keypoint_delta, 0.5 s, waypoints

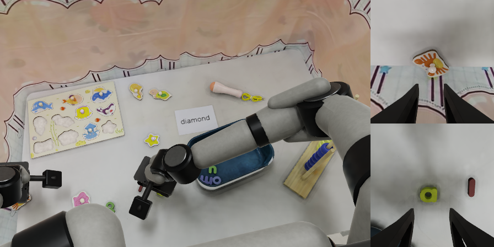R -68 823 246, -1 100 0, -91 0 41, 41. L -444 814 222, -34 94 -6, 19 0 -98, 28. Camera 871, 0 88 47, 100 0 0

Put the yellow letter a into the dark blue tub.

R503536495497500502505500497 L500500500501500496499500504
